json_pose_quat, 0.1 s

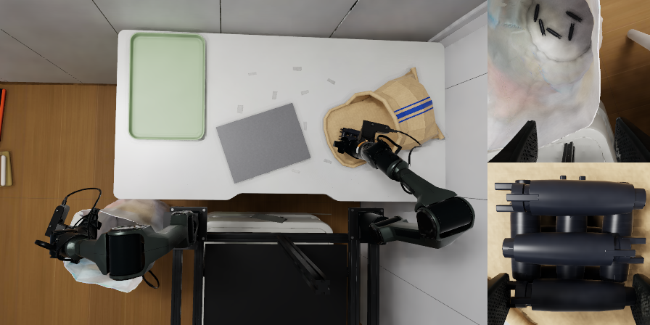R 265 -250 42, 19 -5 -98, -19 -98 1, 71. L -32 603 93, -7 10 -99, 95 -30 -9, 43. Camera 160 190 1116, 4 -6 -100, 2 -100 6
{"right": {"position": [0.265, -0.250, 0.042], "rotation": [0.014, 0.991, -0.095, 0.096], "gripper": 0.071}, "left": {"position": [-0.032, 0.603, 0.093], "rotation": [0.059, -0.807, -0.588, 0.000], "gripper": 0.043}}

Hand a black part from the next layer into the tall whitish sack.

{"right": {"position": [0.265, -0.249, 0.058], "gripper": 0.030}, "left": {"position": [0.009, 0.585, 0.100], "rotation": [0.021, -0.825, -0.565, -0.009], "gripper": 0.044}}
